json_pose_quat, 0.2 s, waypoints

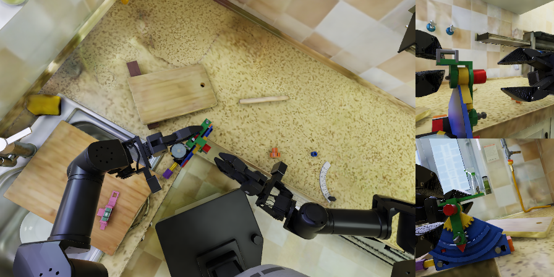R 382 -71 130, 85 53 0, -15 22 -96, 41. L 488 -40 147, 4 -100 -4, -2 3 -100, 14. Camera 363 79 799, 13 -20 -97, -36 -92 14
{"right": {"position": [0.382, -0.071, 0.130], "rotation": [0.658, -0.569, 0.423, -0.254], "gripper": 0.041}, "left": {"position": [0.488, -0.040, 0.147], "rotation": [0.007, -0.021, 0.719, -0.694], "gripper": 0.014}}

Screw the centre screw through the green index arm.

{"right": {"position": [0.382, -0.072, 0.130], "gripper": 0.042}, "left": {"position": [0.488, -0.041, 0.149], "rotation": [0.004, -0.018, 0.719, -0.695], "gripper": 0.019}}
